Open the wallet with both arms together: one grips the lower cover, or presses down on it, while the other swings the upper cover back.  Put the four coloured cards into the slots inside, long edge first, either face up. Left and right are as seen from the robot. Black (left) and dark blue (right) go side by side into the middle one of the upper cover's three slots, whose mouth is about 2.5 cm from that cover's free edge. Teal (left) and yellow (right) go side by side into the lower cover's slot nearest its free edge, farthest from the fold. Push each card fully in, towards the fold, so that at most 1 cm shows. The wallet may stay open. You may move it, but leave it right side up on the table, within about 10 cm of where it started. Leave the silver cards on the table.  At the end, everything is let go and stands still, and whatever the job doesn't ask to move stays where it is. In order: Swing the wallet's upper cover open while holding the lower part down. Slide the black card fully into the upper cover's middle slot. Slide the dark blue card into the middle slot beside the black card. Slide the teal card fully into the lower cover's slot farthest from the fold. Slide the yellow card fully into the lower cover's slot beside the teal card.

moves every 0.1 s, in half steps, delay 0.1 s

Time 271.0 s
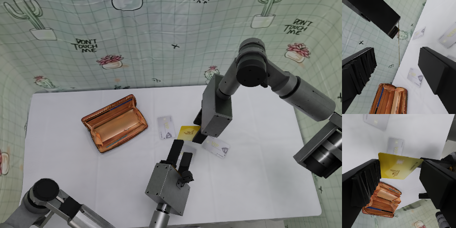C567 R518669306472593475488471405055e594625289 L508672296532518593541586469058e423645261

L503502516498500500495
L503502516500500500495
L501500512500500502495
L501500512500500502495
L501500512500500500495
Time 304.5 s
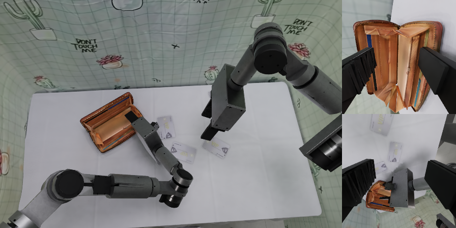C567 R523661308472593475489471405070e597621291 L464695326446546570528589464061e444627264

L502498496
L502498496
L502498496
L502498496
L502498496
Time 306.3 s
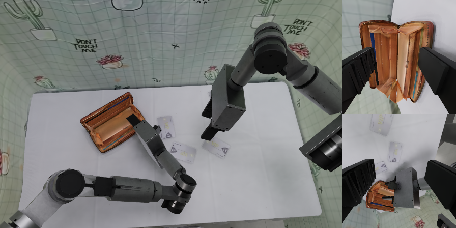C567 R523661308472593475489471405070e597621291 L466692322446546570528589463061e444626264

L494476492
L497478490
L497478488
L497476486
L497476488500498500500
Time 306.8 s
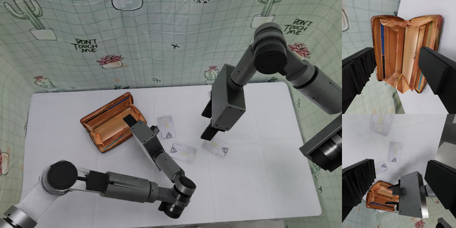C567 R523661308472593475489471405070e597621291 L465686319445546570529589464061e442623267

L498488494
hold
hold
hold
hold
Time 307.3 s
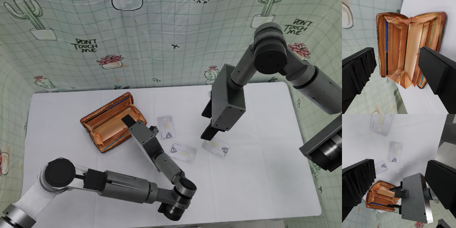C567 R523661308472593475489471405070e597621291 L464684318444546569529589465061e442622268

hold
hold
hold
hold
hold
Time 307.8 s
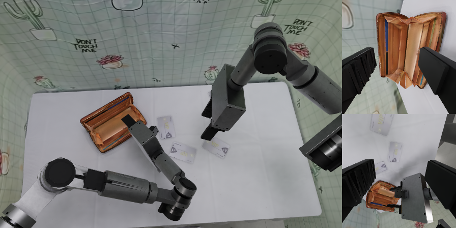C567 R523661308472593475489471405070e597621291 L464684318444546569529589465061e442622268

hold
hold
hold
hold
hold
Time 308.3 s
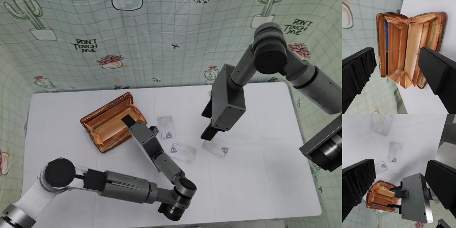C567 R523661308472593475489471405070e597621291 L464684318444546569529589465061e442622268

done
